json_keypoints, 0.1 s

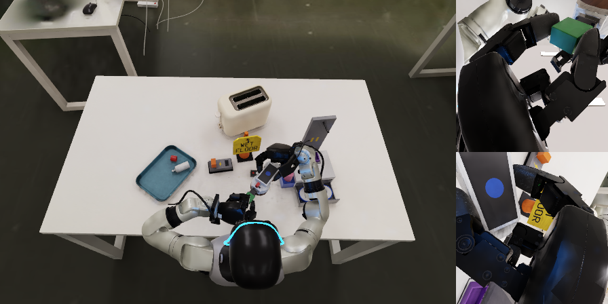R 288 -86 181, -47 26 -85, 47 88 1, 46, tips 3 56 133, 1 112 128, -40 45 61. L 195 -16 174, 75 -55 -38, 60 80 4, 29, tips -3 -68 131, -3 -103 133, -41 -42 56. Camera -120 48 1046, 50 1 -87, 1 -100 0
{"right": {"points": [343.8, -117.7, 282.9, 272.4, -115.4, 181.1, 303.3, -57.3, 181.9], "thumb": [2.8, 56.0, 132.8], "index": [0.8, 112.0, 128.5], "middle": [-40.2, 44.5, 60.9]}, "left": {"points": [105.4, 49.8, 219.7, 209.7, 3.9, 174.8, 180.0, -35.2, 172.6], "thumb": [-3.0, -67.9, 130.8], "index": [-3.3, -102.7, 133.3], "middle": [-40.8, -41.9, 55.7]}}

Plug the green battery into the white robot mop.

{"right": {"points": [343.7, -117.6, 282.9, 283.0, -95.2, 181.3, 292.4, -77.6, 181.6], "thumb": [2.9, 56.5, 132.7], "index": [0.7, 112.5, 128.5]}, "left": {"points": [105.4, 47.7, 219.6, 200.6, -10.7, 174.6, 188.4, -26.6, 173.7], "index": [-3.4, -102.9, 133.4]}}
